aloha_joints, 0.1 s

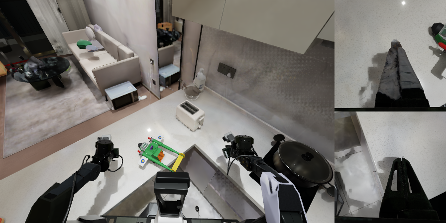R joints 0 85 -56 6 3 -23, 381 -325 240, 71 4 -71, 30 -92 25, 0. L joints -11 74 -49 7 23 -8, 331 334 265, 75 22 -62, 19 -97 -12, 0. Camera -50 2 966, 70 3 -72, 4 -100 0
[-0.200, 1.297, -0.849, 0.124, 0.408, -0.144, 0.00, -0.002, 1.488, -0.970, 0.104, 0.050, -0.398, 0.00]

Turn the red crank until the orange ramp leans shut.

[-0.031, 1.445, -0.932, 0.096, 0.314, -0.110, 0.00, -0.002, 1.488, -0.969, 0.104, 0.050, -0.398, 0.00]
